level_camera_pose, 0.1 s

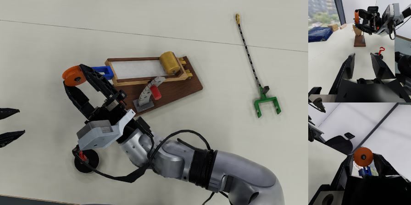R -129 510 235, -66 -37 65, 67 -68 30, 44. L -244 564 174, 90 23 37, 38 -1 -92, 36. Camera 681, 0 94 35, 100 0 0
R468628309434463565567432530044 L439641294590523537538499408036

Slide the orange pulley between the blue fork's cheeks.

R468628309436461566571437531033 L439641294590523537538500408036
